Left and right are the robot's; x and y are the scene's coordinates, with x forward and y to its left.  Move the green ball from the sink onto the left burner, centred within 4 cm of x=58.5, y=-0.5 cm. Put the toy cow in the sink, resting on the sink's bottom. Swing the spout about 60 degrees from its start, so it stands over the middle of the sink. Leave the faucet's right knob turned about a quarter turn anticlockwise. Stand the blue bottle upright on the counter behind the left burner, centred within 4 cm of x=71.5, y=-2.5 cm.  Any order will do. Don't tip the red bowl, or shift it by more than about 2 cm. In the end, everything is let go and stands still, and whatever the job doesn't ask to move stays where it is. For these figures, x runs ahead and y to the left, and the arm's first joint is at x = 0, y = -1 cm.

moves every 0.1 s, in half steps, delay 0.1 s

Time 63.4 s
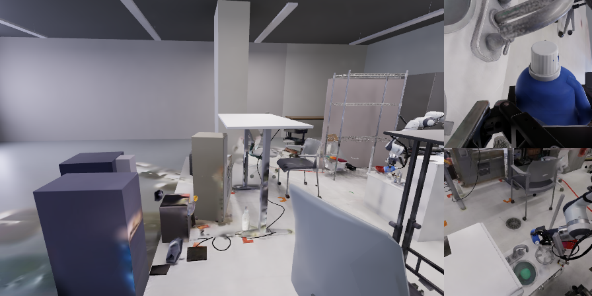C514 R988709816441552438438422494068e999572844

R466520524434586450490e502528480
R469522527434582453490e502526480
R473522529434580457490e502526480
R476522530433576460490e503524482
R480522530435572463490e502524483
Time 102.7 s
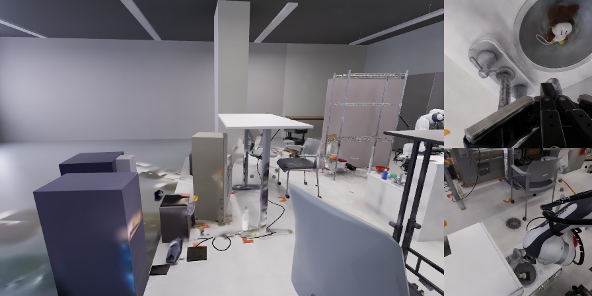C514 R999713788483593469587500450000e999561828

R499504498
R498504497
R498504497
R499504498
R499506498
R499506498
R483526514500500504500
R467546531501500506500
R460550535502500508500
R452562544503500510500
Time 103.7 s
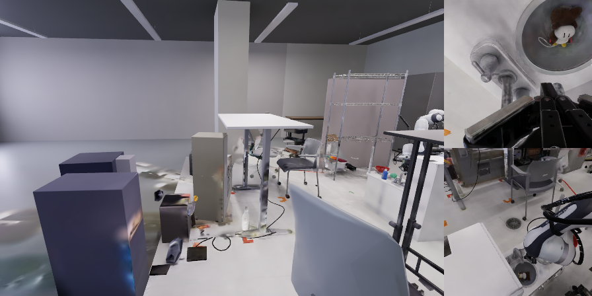C514 R999716791482593469587500450000e999565829

R449570548503498510500
R452562541503496510500
R445562536505496509500
R435562531504494507500
R428548519504494507500
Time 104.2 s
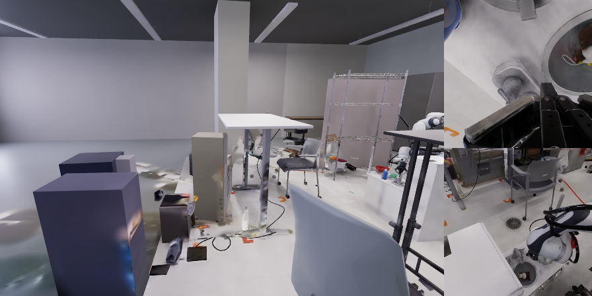C514 R999726799478593470587504450000e999576831

R424536509503496505500
R428524500505498504500
R434516494
R439510491
R445508492
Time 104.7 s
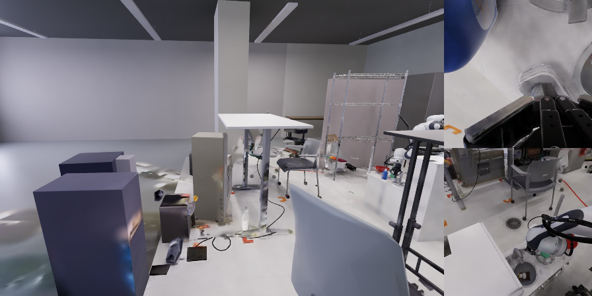C514 R994730801477592469588506452000e999585829

R459508493
R463506491
R468506488
R469506486
R474504487
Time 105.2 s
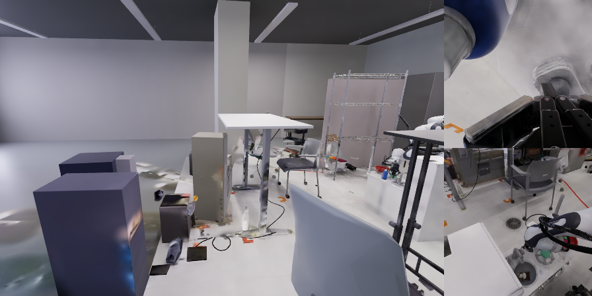C514 R988730801476592469588507452000e999591827

R478504482
R480504481
R482502480
R485502481505500497500
R487500482
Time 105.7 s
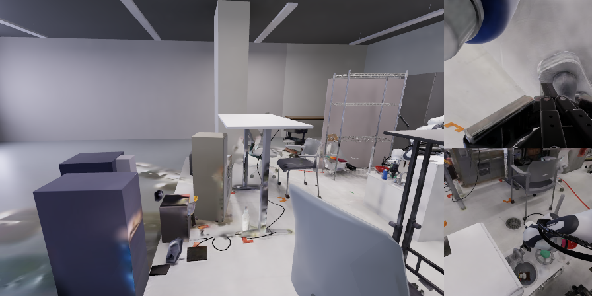C514 R986730799476592469588507452000e999594826

R489500485
R491500489
R493502492
R494502494
R494502494
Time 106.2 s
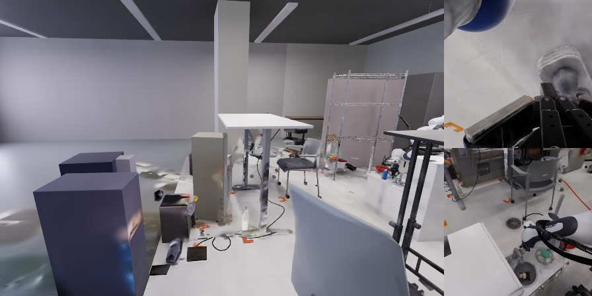C514 R986730798476592469588507453000e999595825

R494502494
R494500494
R495502496
R496500498
hold
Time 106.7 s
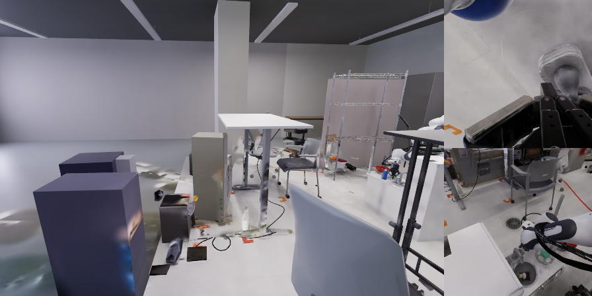C514 R985730797477593471588507453000e999596824

hold
hold
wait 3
R514484513500500496500
R527470523500498493500
R535438537500498493500
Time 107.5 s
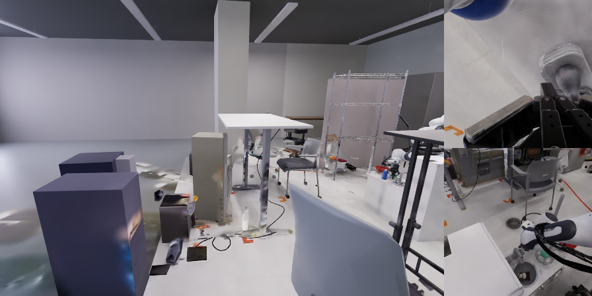C514 R985730798477593472587507452000e999593825

R542406545499498494500
R552378546498496497540
R567362544496494498540
R589358543499494498540
R587390526499494498540
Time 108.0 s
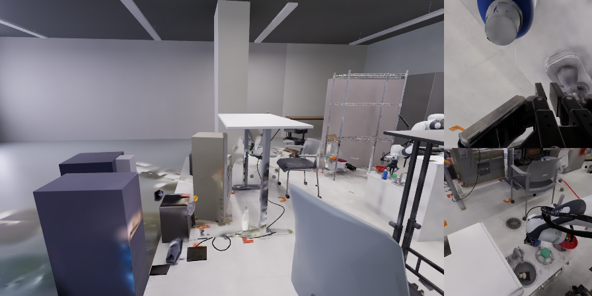C514 R986716808477593472587506450021e999576831

R601392527501494497540
R602390533500494500540
R604380544501494502540
R586400533501494502539
R570424522501494502529
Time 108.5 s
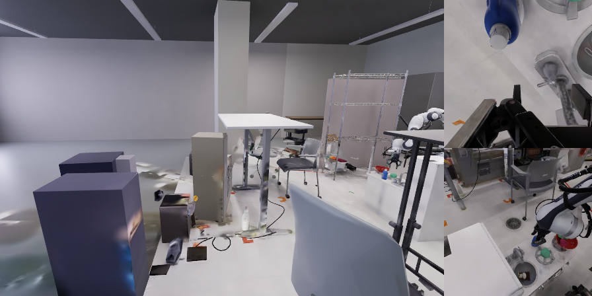C514 R996701815477593471586506450068e999556839

R556450505503494501520
R545468495503494501511
R538478490503494501500
R532478491504494502500
R531482494
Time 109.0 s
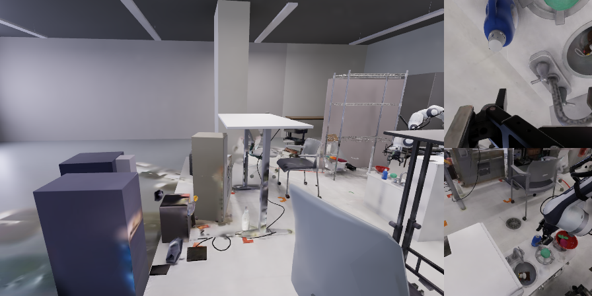C514 R999696816476593471587506450088e999548843

R530490496
R529500497
R521506500
R510508501
R501506502
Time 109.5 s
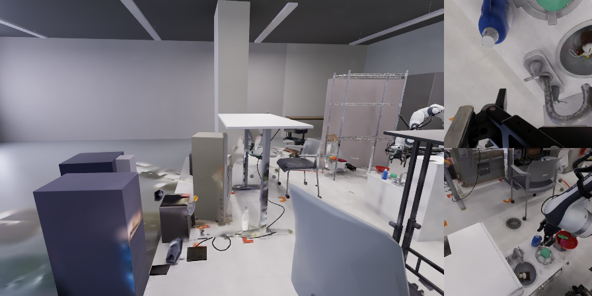C514 R999694816478593471588507453088e999544843

R497504502
R494504501
R493504500
R495504499
R495504499
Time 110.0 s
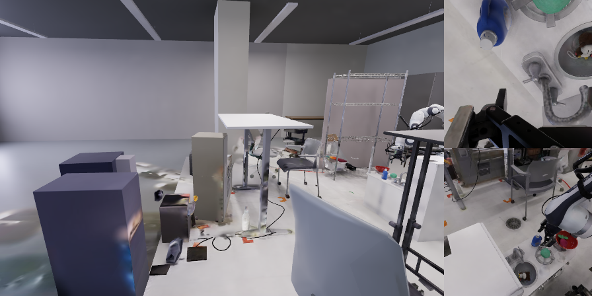C514 R999694816478593471588507453088e999544843

R494504497
R494504497
R494504497
R495504499
R495504499
R496504498
R497506499
R499504498
hold
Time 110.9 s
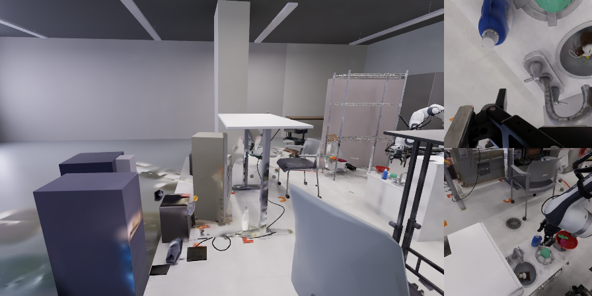C514 R999694816477593471588507453088e999544843

hold
hold
hold
hold
hold
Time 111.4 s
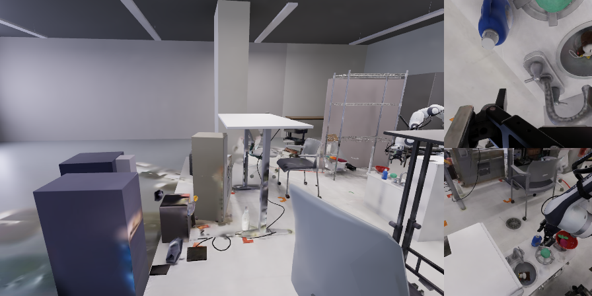C514 R999694816477593471588507453088e999545843

hold
hold
hold
hold
hold
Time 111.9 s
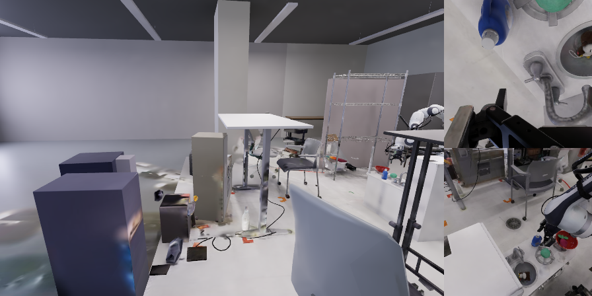C514 R999694816477593471588507453088e999545843

hold
hold
hold
hold
hold
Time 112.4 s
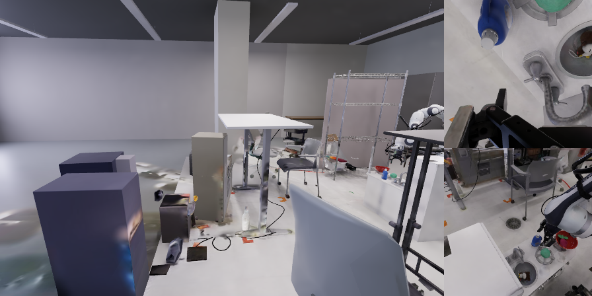C514 R999694816477593471588507453088e999545843

done
